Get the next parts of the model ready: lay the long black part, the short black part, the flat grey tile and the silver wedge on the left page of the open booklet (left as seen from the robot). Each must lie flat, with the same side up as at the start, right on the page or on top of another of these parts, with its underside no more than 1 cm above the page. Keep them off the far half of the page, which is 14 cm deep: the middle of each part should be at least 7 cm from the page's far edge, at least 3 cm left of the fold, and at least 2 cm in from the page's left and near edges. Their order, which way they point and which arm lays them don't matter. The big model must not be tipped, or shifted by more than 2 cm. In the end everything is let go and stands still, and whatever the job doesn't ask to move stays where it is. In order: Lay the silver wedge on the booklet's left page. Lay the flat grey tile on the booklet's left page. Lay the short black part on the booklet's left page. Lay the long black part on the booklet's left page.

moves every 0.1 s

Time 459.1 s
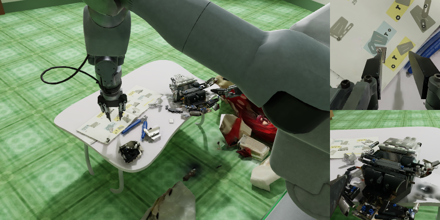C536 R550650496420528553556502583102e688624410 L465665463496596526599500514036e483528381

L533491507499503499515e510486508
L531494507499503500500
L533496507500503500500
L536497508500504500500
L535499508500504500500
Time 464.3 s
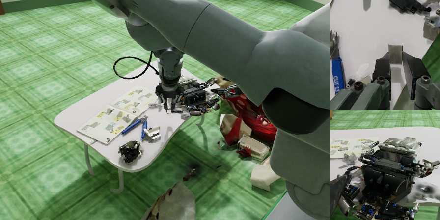C536 R550650496420528553556502583102e688624410 L509665474500597526600500497014e485533389

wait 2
L486497496
L472495492
L461496490
L462497490
L462497489e500488490
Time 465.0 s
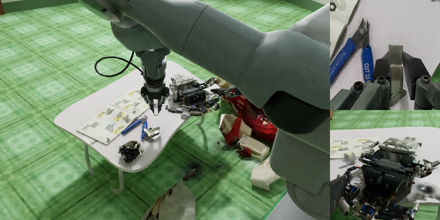C536 R550650496420528553556502583102e688624410 L496664469501597526600499497014e482532382

L475498494e506485500
L472499494500501502490
L470500492
L459500489
L472500493e504492501
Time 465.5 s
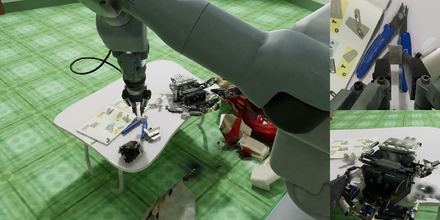C536 R550650496420528553556502583102e688624410 L483663465501597526600500496014e482529379

L473501493e505492504
L468502492
L459503489
L473503493
L475506493500500500490
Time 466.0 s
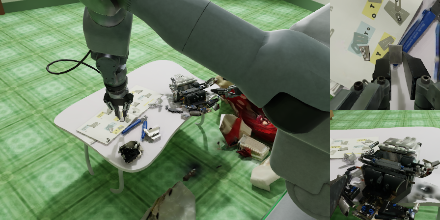C536 R550650496420528553556502583102e688624410 L469664461501597526600500496014e482528378

L471508492e500504505
L464510489e500505505
L472507492
L481509495
L484511496
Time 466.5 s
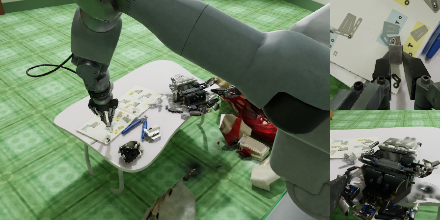C536 R550650496420528553556502583102e688624410 L457668458501597526600500495014e481531379

L486512494
L488510496
L490508497
L494505498
L496506498e502501506
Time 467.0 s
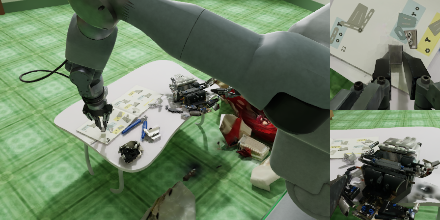C536 R550650496420528553556502583102e688624410 L453671457501597526600500496014e480534380

L497508499e502503507
L497509498
L498509499
L499506499
L500503499500501500514
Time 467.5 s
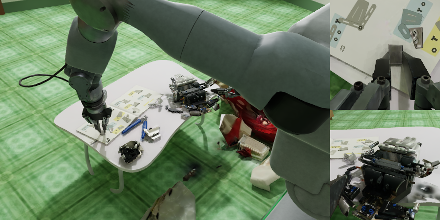C536 R550650496420528553556502583102e688624410 L452674456501597526600500496015e480536381

L499502500500501500511
L499502500500501500509
L499502500
hold
hold
hold
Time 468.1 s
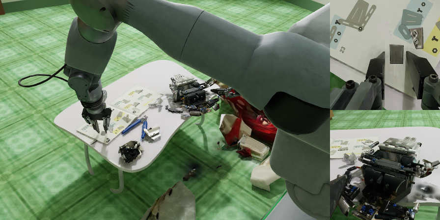C536 R550650496420528553556502583102e688624410 L452675456502597526600499495024e480536382

hold
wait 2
L500493500
L501486501
L507479506
L514476510
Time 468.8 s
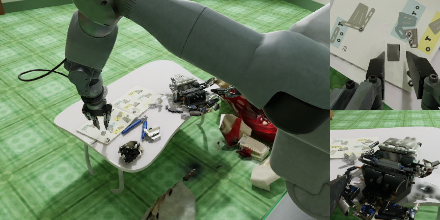C536 R550650496420528553556502583102e688624410 L453670457502597525600500495024e481532381

L523480518500499500522
L528485522500499501522
L529490521501500500515
L529492520
L529494521
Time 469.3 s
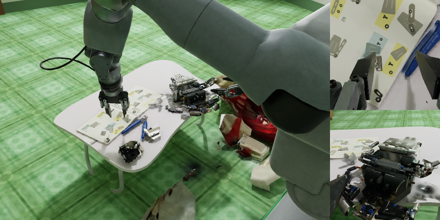C536 R550650496420528553556502583102e688624410 L466664466501597526600500496046e485528385

L530495522
L530496522500500500500
L530497521
L531498521
L530500520500499500500e503507511
